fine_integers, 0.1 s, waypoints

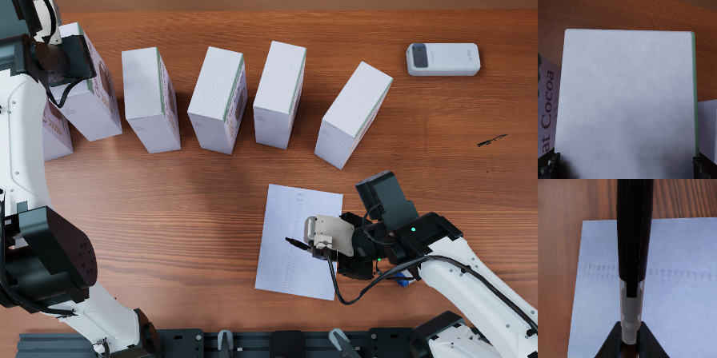R 162 -68 86, -3 60 -80, 99 -11 -12, 10. L 469 371 228, 53 13 -84, 26 -97 1, 61. Camera 33 26 911, 31 0 -95, -1 -100 -1
16182,-6809,8636,-19619,-16812,-5313,1005,46878,37136,22823,-29268,-3850,-8704,6148

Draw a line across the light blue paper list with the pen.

17440,-6995,7591,-24249,-14936,-2577,0,46894,37112,22571,-29218,-3883,-8610,2024
